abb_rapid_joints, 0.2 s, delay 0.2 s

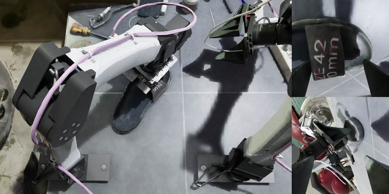R joints -19 114 76 -61 -64 1, 332 -182 124, 22 87 -44, -30 -37 -88, 86. L joints -42 110 77 -57 -15 -91, 265 0 48, 18 19 -97, 75 -66 1, 87. Camera 1 -3 714, 29 4 -96, 1 -100 -4
T_ROB_R: MoveAbsJ [-18.7,114.0,75.7,-60.8,-63.8,1.2], vmax, fine, tool0;
T_ROB_R: g_MoveTo 85.9;
T_ROB_L: MoveAbsJ [-42.3,109.6,76.9,-56.6,-15.1,-91.3], vmax, fine, tool0;
T_ROB_L: g_MoveTo 86.8;

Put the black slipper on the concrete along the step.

T_ROB_R: g_MoveTo 87.0;
T_ROB_L: MoveAbsJ [-42.3,109.5,74.7,-56.6,-14.9,-91.3], vmax, fine, tool0;
T_ROB_L: g_MoveTo 27.5;
